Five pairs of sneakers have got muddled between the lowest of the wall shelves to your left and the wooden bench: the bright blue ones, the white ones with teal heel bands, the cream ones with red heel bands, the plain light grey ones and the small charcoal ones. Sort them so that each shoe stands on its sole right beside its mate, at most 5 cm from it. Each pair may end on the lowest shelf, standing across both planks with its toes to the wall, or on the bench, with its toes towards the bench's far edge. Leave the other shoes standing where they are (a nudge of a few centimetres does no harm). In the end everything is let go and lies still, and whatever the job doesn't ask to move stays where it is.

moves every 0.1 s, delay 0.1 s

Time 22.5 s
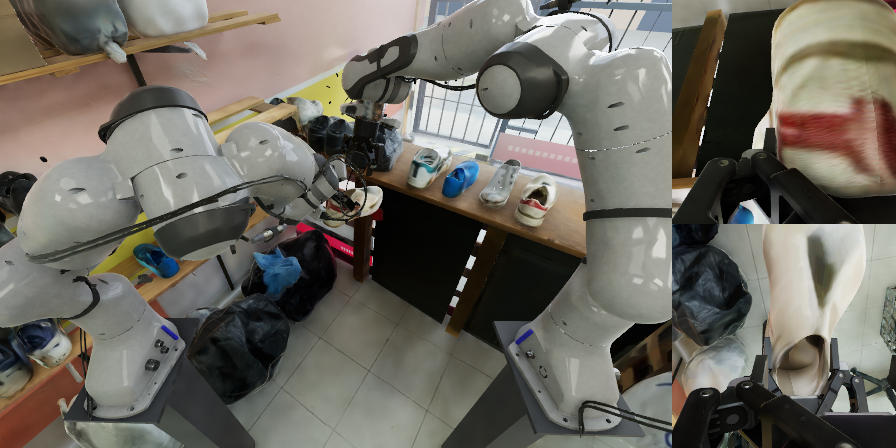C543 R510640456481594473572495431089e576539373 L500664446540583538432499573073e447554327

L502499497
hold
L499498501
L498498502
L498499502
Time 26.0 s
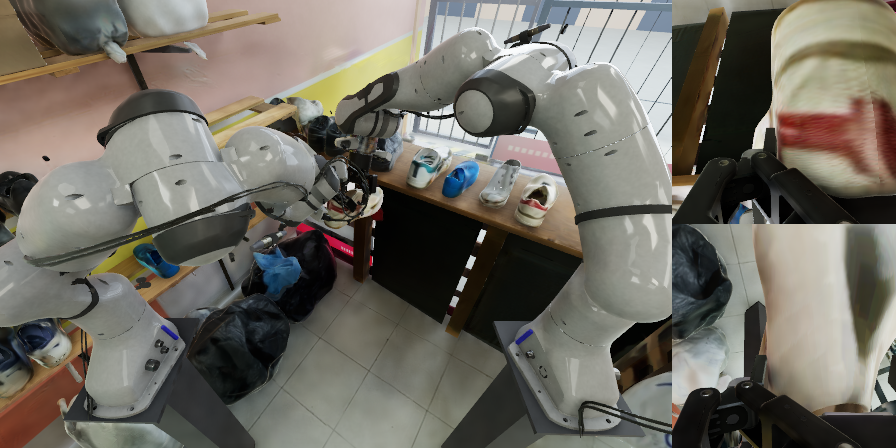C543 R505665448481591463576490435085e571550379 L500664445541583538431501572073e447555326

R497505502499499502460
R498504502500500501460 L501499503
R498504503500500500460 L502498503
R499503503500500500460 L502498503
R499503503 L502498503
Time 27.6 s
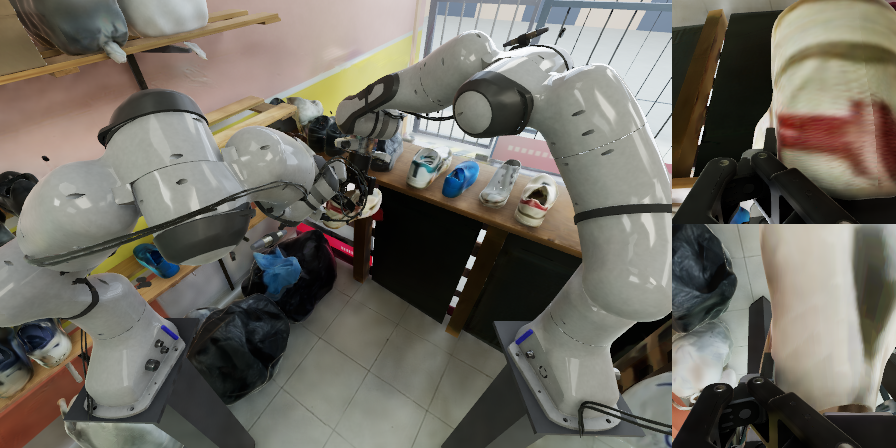C543 R504665449479590462576491436078e571551380 L500664446540583538431500572073e447555326

R500503499 L503499500
R500503499 L503499500
R499504499 L502499499
R499504498 L502499499
R499504498
R499504498
R499504498
R499504498
R498504498 L501500499500500500516
R498504498 L501500499500500500516
R498504498 L501500499500500500516
R497502499 L497504497499500501510
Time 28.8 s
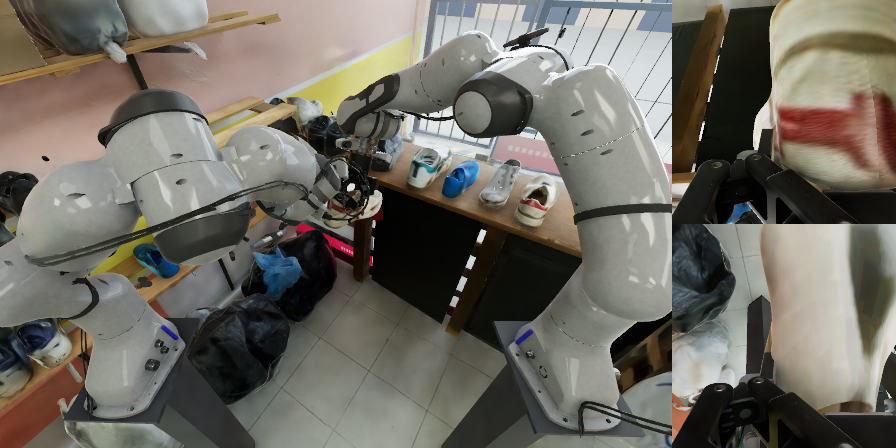C543 R505668448479590462576490436078e571552381 L504660447543581540432500573088e447554326

R497493500 L484515496498499503500
R497486501 L478520496498499504500
R498484501 L480520497498499504500
R501487499 L486516497498500503500
R503491496 L493510498
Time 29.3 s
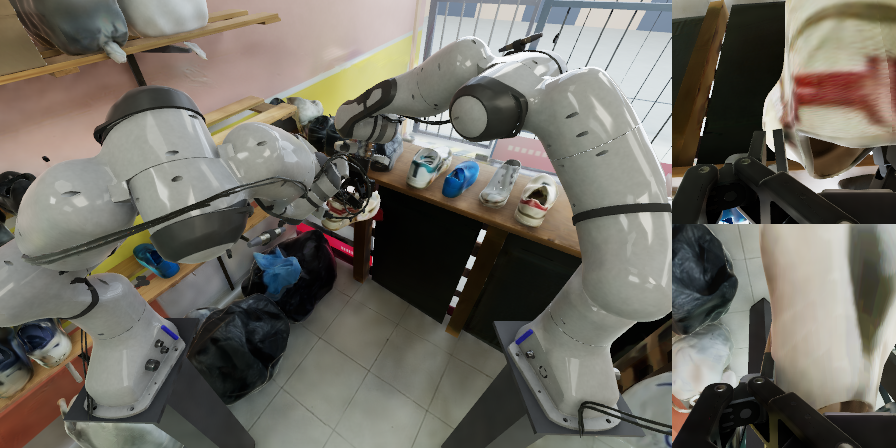C543 R503668450478590463576492436078e570553381 L501662446541582539430500572089e447554326

R505494495 L499506499
R506497494 L502503500
R506499495 L500495497
R505499496 L497488495
R504499497 L493482493
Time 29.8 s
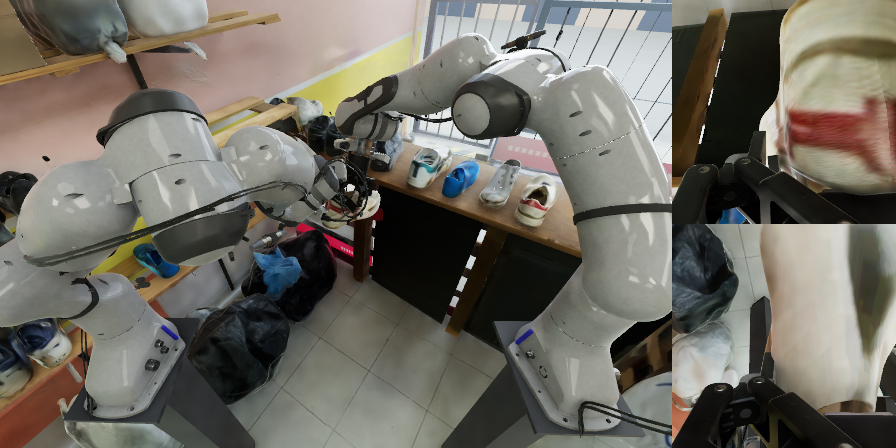C543 R503666449479590462576491435078e571552381 L500664445540583538431500572089e447554325

R503499498 L490476491
R502500500 L488472488
R501502500 L487470486
R501502501 L487469485
R500502501 L486470485
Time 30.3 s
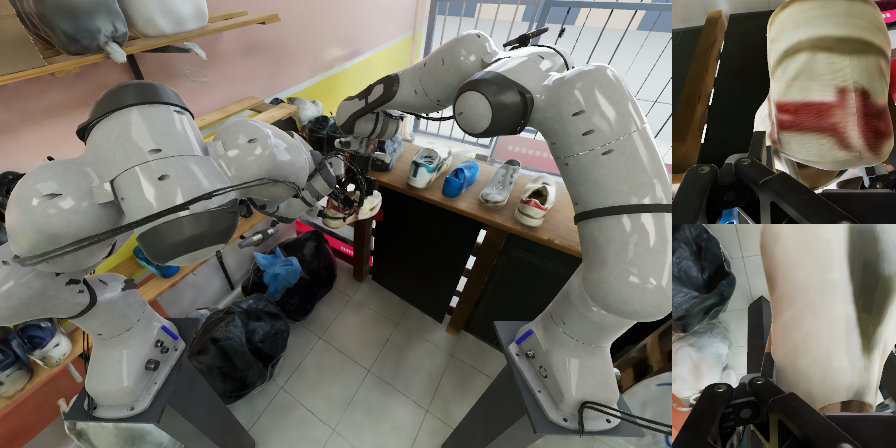C543 R504666448479590462576490435078e571551380 L497657443540583539432498573089e444550323

R506505499502498499490 L486470485
R512507497503498498490 L486471485
R518510495504497497490 L484471486499497499500e469464498
R520511495505496497490 L483472487499496499500e468465500
R525508493506495497490 L473477495499491498500
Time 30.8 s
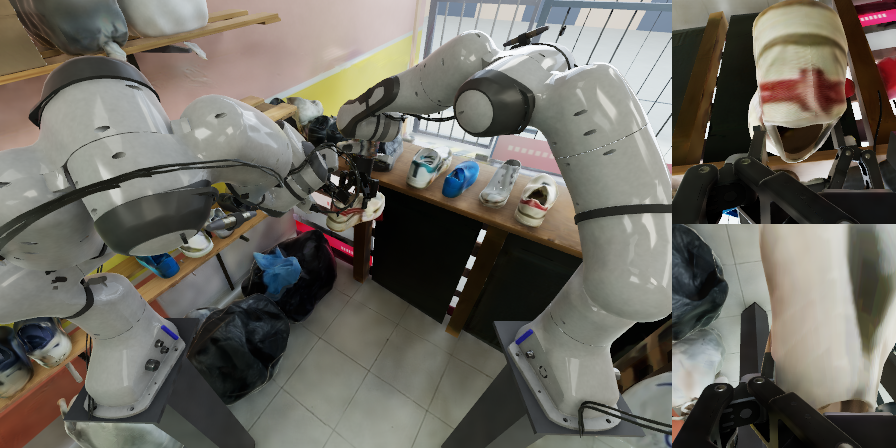C543 R509668446484591463577488437078e571549379 L493650440539583539432498573089e438543320

R529505492507495498490 L463482503498487498500
R523502494506496499490 L467488505498488498500
R524497493506496500490 L465495511498486498500
R525493493506495501490 L464500516499484499500
R523493494506496501490 L467501517499485499500
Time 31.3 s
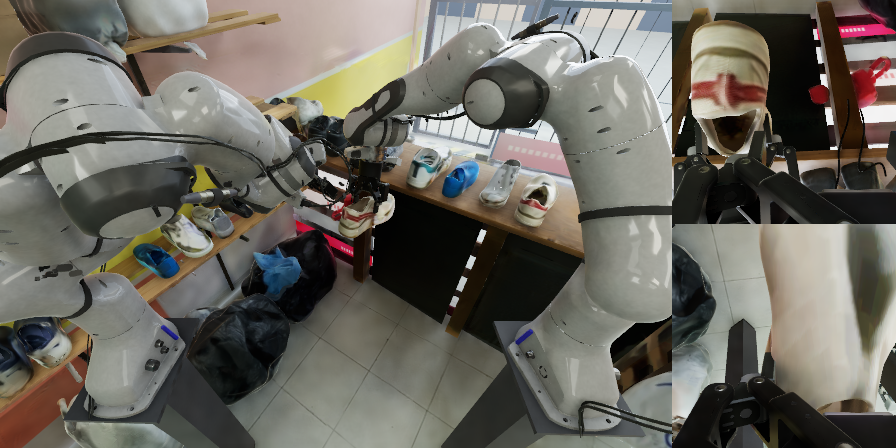C543 R518670443489593466579487440077e574544376 L481648443534584543422500563088e434538322

R528489493506495502490 L467505522500484499500e502500514
R533486491507495502490 L467508526500483500500e507505516
R538482490507494502490 L468512529500481500500
R541478489508494502490 L469515530500481500500
R538477489507495503490 L473515530501483501500
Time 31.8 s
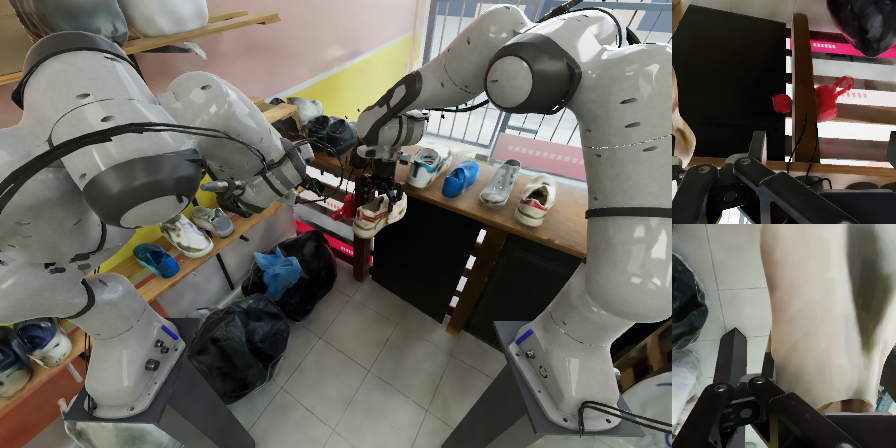C543 R530665440491595470582490443077e579535370 L468652450526585546412502547088e436540326

R534478490507495503490 L478513529502484502500
R531479491507495503490 L482513529503485502500
R530480493507495503490 L483513530503485502500
R532479493507495504490 L481517533503484502500
R535477494507495504490 L478520537503482502500
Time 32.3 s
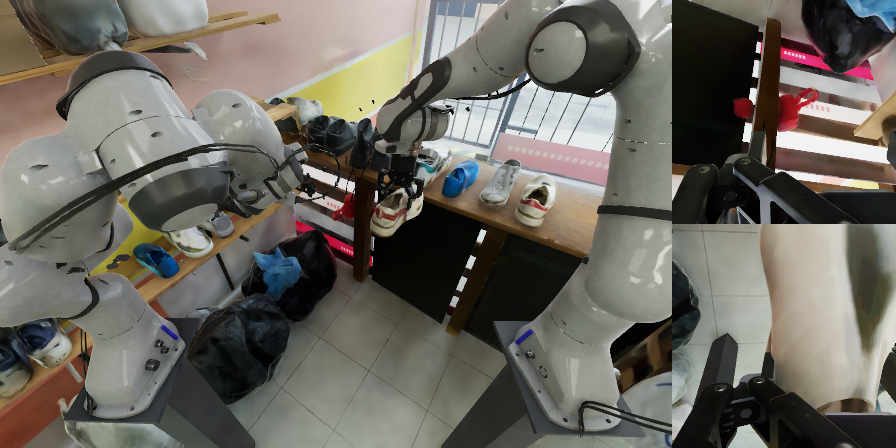C543 R543659435492596475584493447077e588526362 L460659457516586548405501531088e442546331

R532478495507496504490 L480518535503484502500e518528523
R532476496507496504490 L478520537503483502500e517530526
R532475496507496504490 L478521538503483502500
R531476496507496503490 L479520537503483501500
R533475497507496504490 L477521538503482501500
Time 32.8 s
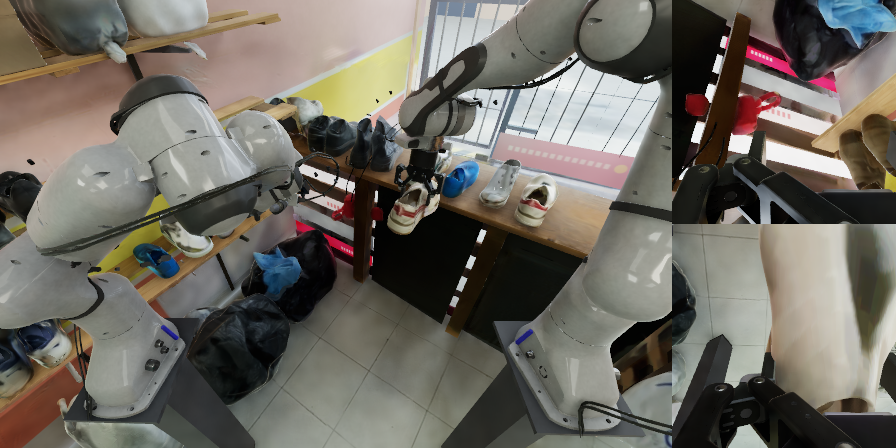C543 R555652432491597478586497450077e598520354 L450668467505587550401499511088e448556339

R535475497507496504490 L476523538503482501500
R536475498508496504490 L476524537503482501500
R538475499508496504490 L475525537503482501500
R539474499508496504490 L475526537503482501500
R539474500508496504490 L476526536503482500500
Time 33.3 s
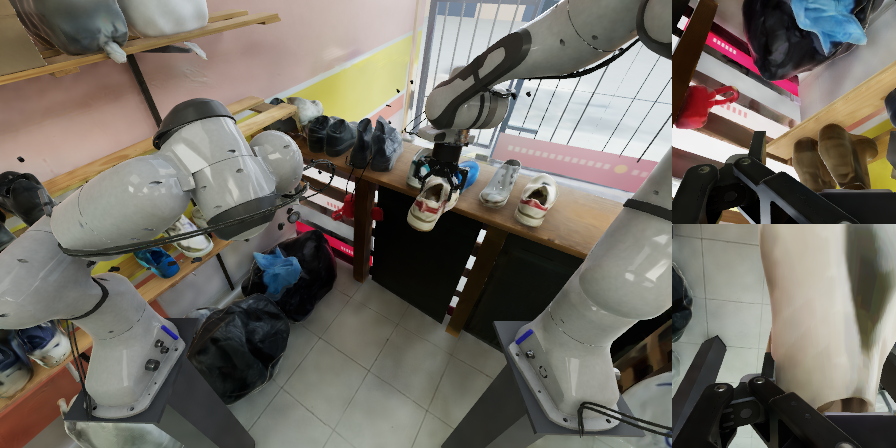C543 R569644428489598482588501453077e608515344 L439678477493586550401498490088e452567348

R541474500507496503490 L475527536503482500500e504538530
R542475500507496503490 L475527536503482499500e501538531
R542475500506497503490 L475527536503482499500
R544475500506497503490 L475526536503482499500
R545475500505497503490 L475526536503482498500
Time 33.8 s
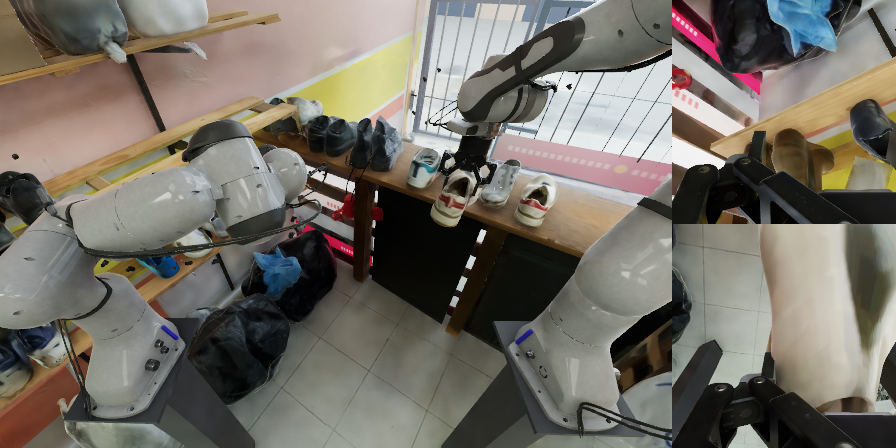C543 R585638426488598486589505456077e618514334 L427688487482586547405498467088e452580358

R545475501505497502490 L476526535503483498500
R545476501505498502490 L475525535503483498500
R546477503505498502490 L474525535504483498500
R546478503505498502490 L475523535504484498500e486530533
R547479504504498502490e523504479 L475522535504485498500e483526533
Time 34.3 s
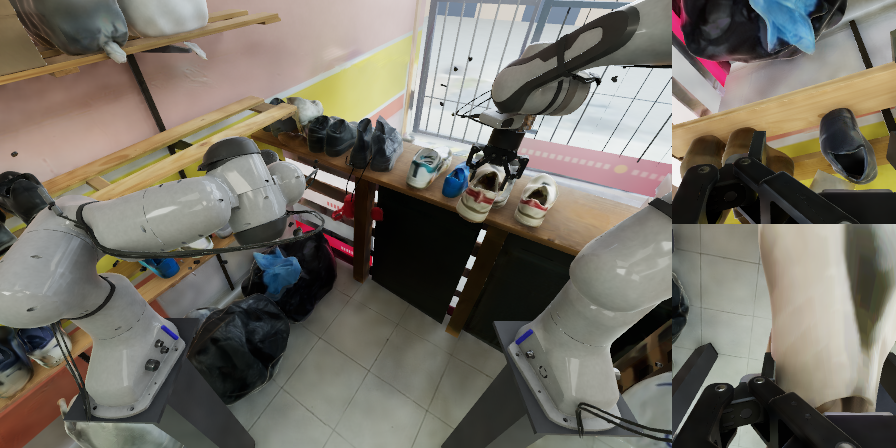C543 R602633424486598489590508457077e625514325 L415699496474586544415501448088e450591368

R548480505504498501490e523505482 L477522534504485497500
R547481506504498501490 L479520532504486496500
R545481507504499501490 L481519530504487496500
R544481509504499501490 L482519528504487496500e479517529
R546482511503499500490e517505493 L484517526503488496500e479513528
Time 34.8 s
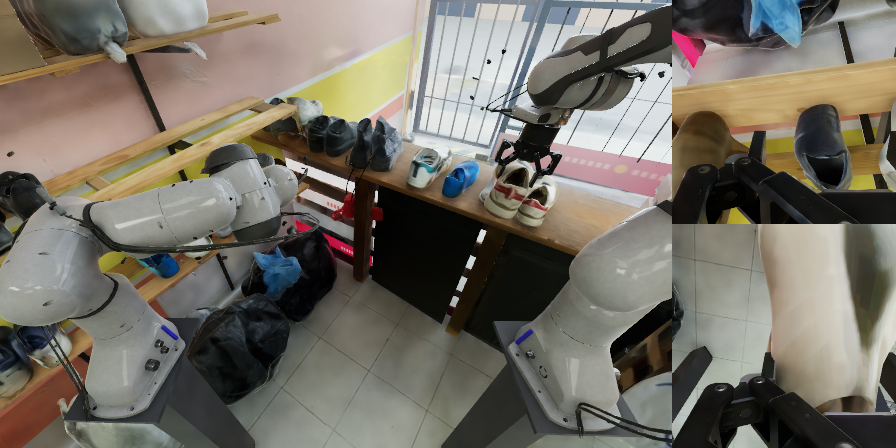C543 R619630423485598491590509457077e632515320 L404707504469586540426505433088e444599378

R549482513e518505496 L486516526503489496500
R549482514 L488513526504491496500
R547482515503500500490 L489512524504491497500
R546482516 L491513521504492498500e481509521
R547483516e516505504 L491513520503492498500e480508520
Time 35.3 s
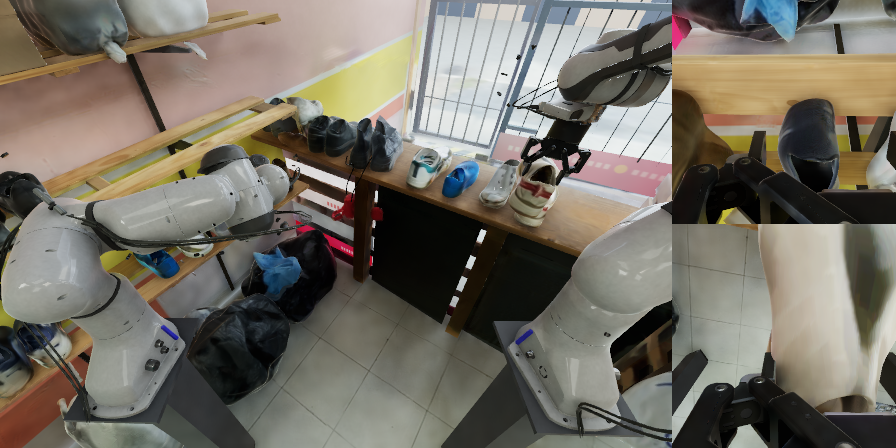C543 R636628423485598491589510456077e637517318 L397713509467587537435508424088e438604386

R548485517502500498490e518505506 L493511521504494498500
R547486517 L493508523504496497500
R544486517 L494507522504498498500
R543485518502500498490 L495508520504499499500
R547487519501500497490e517506513 L499506516503499499500e485501514
